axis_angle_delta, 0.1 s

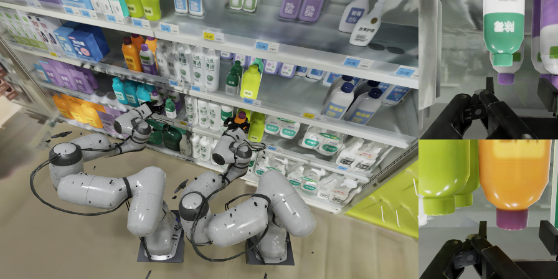R 544 -140 196, 91 -37 -17, 38 92 0, 65. L 674 343 177, 84 -43 -34, 45 89 0, 58. Camera -315 10 1140, 60 2 -80, 2 -100 -1

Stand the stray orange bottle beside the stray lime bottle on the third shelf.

right position: 3.8 -1.2 -0.6; rotation: -0.89 -0.26 0.37 0.4; gripper: 6.6
left rotation: 0.10 0.72 -0.69 0.1; gripper: 5.8
